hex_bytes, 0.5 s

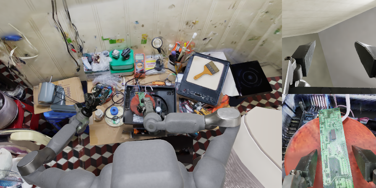R 29 1188 493, -14 74 65, 98 0 21, 54. L -185 968 479, 63 -64 44, -55 -77 -32, 59. Camera 1322, 1 90 43, 100 -1 0

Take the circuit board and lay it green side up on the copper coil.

9898035BF8127F77E6528800800800800800800524
